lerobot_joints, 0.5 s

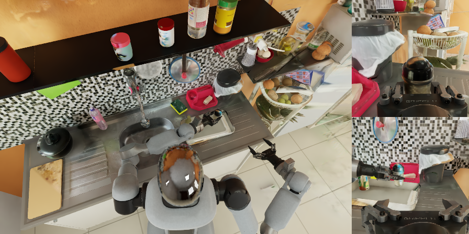R joints -105 67 98 117 29 -26 -72, 305 -455 175, 88 37 -28, 39 -92 2, 102. L joints 19 -78 42 -85 -53 17 -13, 556 -295 102, 55 -80 -24, -82 -57 0, 48. Camera -177 11 1243, 54 -1 -84, -5 -100 -2
{"right_j1.pos": -104.7, "right_j2.pos": 66.9, "right_j3.pos": 98.2, "right_j4.pos": 116.5, "right_j5.pos": 29.5, "right_j6.pos": -26.4, "right_j7.pos": -71.8, "right_grip.pos": 100, "left_j1.pos": 19.2, "left_j2.pos": -78.0, "left_j3.pos": 42.1, "left_j4.pos": -85.1, "left_j5.pos": -53.0, "left_j6.pos": 17.3, "left_j7.pos": -13.1, "left_grip.pos": 47}

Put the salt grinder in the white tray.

{"right_j1.pos": -104.7, "right_j2.pos": 66.9, "right_j3.pos": 98.2, "right_j4.pos": 116.5, "right_j5.pos": 29.5, "right_j6.pos": -26.4, "right_j7.pos": -71.8, "right_grip.pos": 100, "left_j1.pos": 18.0, "left_j2.pos": -81.5, "left_j3.pos": 42.4, "left_j4.pos": -80.3, "left_j5.pos": -52.5, "left_j6.pos": 16.4, "left_j7.pos": -11.9, "left_grip.pos": 30}
